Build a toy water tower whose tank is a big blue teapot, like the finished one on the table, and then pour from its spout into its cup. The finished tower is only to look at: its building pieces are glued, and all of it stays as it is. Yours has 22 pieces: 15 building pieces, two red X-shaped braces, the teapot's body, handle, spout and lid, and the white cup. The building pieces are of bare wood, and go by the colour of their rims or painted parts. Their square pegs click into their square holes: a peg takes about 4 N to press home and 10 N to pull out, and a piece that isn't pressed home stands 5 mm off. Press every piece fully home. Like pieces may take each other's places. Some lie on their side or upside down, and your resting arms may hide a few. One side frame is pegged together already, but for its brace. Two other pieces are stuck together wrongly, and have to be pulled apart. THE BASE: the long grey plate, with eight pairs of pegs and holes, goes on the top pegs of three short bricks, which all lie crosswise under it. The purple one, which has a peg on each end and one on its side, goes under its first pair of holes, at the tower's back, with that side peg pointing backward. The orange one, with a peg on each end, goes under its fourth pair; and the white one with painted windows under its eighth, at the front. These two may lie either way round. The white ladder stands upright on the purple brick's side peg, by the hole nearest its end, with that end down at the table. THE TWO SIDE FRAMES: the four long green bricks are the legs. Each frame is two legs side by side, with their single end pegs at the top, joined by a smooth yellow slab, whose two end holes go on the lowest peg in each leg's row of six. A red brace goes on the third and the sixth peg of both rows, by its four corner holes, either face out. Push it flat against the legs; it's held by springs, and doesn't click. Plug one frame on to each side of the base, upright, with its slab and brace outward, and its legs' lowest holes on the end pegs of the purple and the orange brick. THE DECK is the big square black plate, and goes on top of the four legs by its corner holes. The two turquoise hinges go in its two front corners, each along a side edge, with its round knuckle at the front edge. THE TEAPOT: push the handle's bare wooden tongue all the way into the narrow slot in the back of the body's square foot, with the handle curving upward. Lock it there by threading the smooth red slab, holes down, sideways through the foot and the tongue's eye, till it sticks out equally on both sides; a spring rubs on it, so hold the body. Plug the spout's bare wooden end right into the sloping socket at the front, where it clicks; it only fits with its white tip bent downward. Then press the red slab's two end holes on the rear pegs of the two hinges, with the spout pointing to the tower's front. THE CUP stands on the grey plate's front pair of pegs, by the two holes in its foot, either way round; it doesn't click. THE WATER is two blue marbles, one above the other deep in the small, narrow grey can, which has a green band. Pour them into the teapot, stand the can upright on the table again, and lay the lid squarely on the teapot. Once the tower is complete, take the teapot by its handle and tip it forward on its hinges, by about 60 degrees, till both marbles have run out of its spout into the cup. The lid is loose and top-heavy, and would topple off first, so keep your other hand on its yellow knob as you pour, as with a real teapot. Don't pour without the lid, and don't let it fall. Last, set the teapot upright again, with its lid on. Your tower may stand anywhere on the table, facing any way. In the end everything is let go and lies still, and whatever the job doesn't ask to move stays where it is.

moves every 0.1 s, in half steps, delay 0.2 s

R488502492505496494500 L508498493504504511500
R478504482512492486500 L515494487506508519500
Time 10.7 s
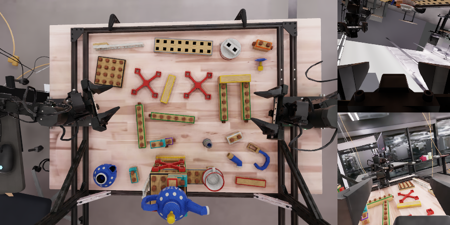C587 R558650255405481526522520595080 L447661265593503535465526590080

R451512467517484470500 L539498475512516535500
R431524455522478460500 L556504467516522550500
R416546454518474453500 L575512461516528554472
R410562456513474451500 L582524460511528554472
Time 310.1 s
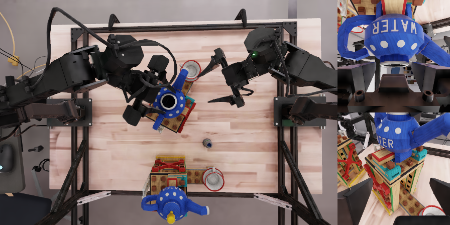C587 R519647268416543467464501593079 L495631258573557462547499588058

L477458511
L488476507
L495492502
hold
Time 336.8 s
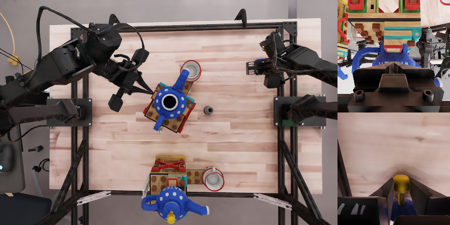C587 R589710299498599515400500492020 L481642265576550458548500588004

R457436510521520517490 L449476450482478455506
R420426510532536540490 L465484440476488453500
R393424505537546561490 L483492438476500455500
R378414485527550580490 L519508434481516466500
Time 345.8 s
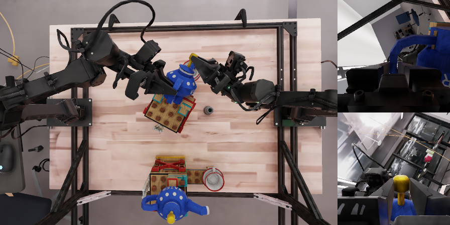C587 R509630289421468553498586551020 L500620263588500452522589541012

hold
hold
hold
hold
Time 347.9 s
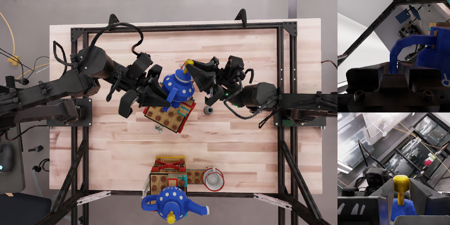C587 R506624282417466545510570570020 L496622255587500452533573560012

R481488466530500484490 L485520468528500485490
R481492466530500484490 L484524470530500484490
R479492465530500484490 L484526470530500484490
R481496466529502483490 L485528471529500485490
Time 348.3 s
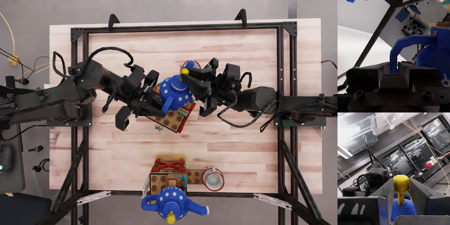C587 R502621275414467538516553583020 L492626249588500452540555573012

R481500466529502483490 L486528473529500485490
R481502466529500483490 L487528476528500485490
R482502469528500485490 L488528479528500485490
R484502470525500486490 L490528479524500487490
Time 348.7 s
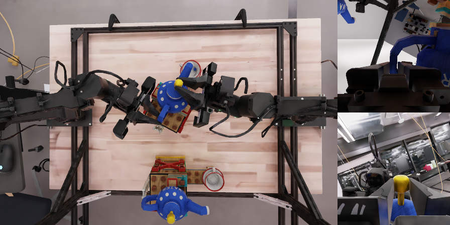C587 R498619268410470531521533592020 L489631243587501451545534582012

R485504472524502487490 L491528482523498489490
R486506478521502488490 L493524488521498488490
R487506480519500489490 L493522488519500489490
R488504483516500490490 L494518490515500492490
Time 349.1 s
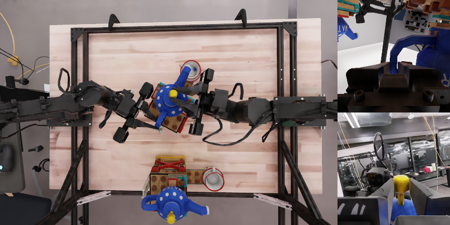C587 R495620262407474526523515596020 L488636240588501452547516587012

R491504487513502491490 L495516491514500494490
R495502493509502495490 L496510494509500495490
R497502496 L497504496506500496490
hold
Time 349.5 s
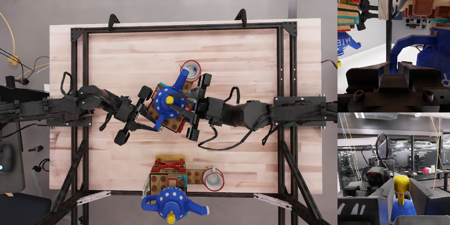C587 R493621258405477523523503597020 L487640238588501452548503588012

hold
hold
hold
hold
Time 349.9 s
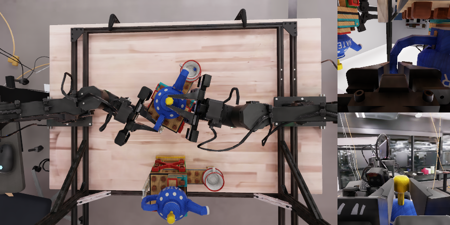C587 R493621258406477523523502597020 L486640238588501452548501588012

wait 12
R501498498501500498526 L500500500500502500516
R500500500501500498526 L500500500500502500516
R500500500500500500520 L500500500500500500513
R500494500
R502496501
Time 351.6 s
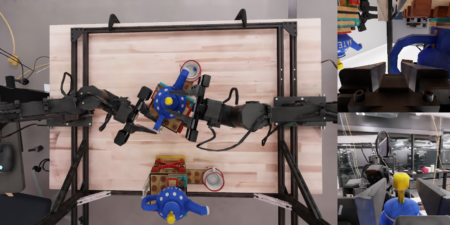C587 R493622258405478523523501597042 L486640238588501452548501588025

hold
R507498499 L494500504
R513498495 L488500507
R533502492 L465496521
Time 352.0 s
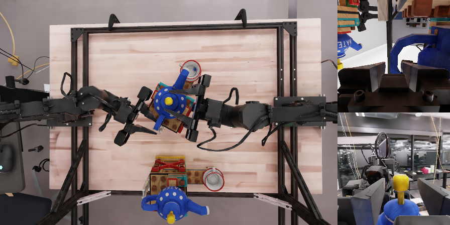C587 R493621258405478523524502597044 L486640238588501452548501588026

R553502488500500496500 L447490532
R559504489495504484526 L439472533
R554504491490508475526 L441462529
R550508493485510466516 L460468518
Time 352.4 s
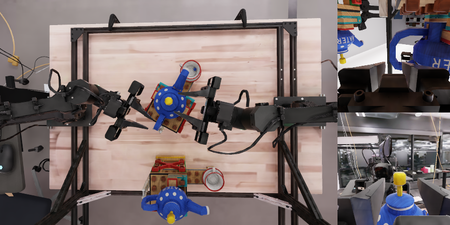C587 R500621256405480524524501597049 L479637243588500452548501588026

R549508495484512461500 L480482508
R551506496485512459500 L495494502
R551506496485514459500
R549506495485514459500
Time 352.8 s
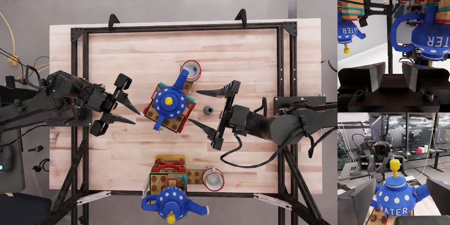C587 R511622255405506531532504595070 L472632246588500452548501588026

R551506496485514459500
R551506496485512459500
R551506496485512459500
R541504498487510467500
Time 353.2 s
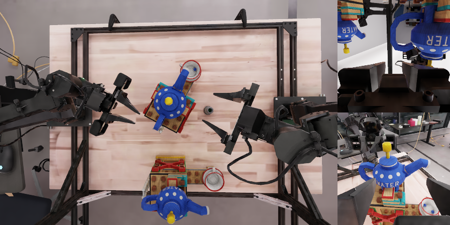C587 R521623254415536538541503591070 L472632246588500452548501588026

R532502498492508476500
R514504498495504487500
R505500498
hold
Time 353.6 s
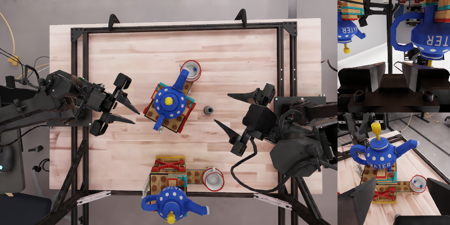C587 R529624253427555540548500588070 L472632246588500452548501588026

hold
hold
hold
hold
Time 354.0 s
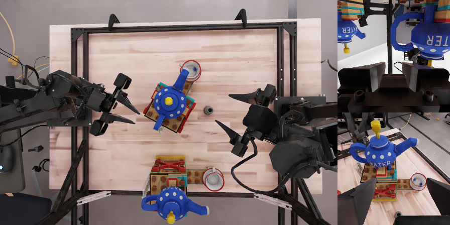C587 R529624253427556539548501588070 L472632246588500452548501588026

hold
hold
hold
hold
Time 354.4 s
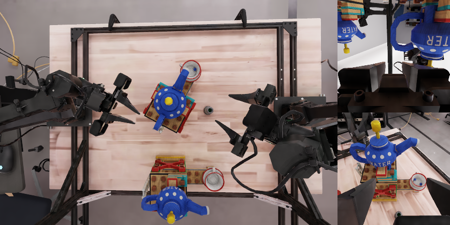C587 R529624253427557539548501588070 L472632246588500452548501588026

hold
hold
hold
hold
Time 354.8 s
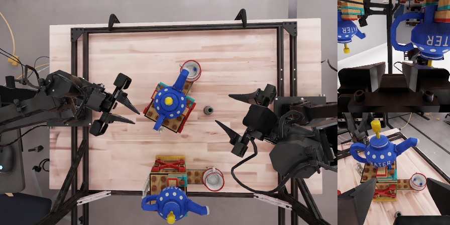C587 R529624253427557539548501588070 L472632246588500452548501588026

hold
hold
hold
hold
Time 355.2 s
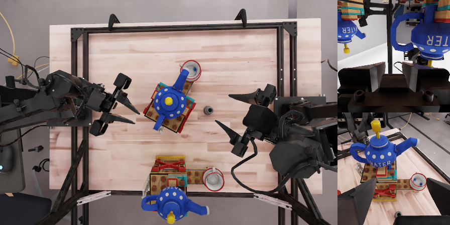C587 R529624253427557539548501588070 L472632246588500452548501588026

done
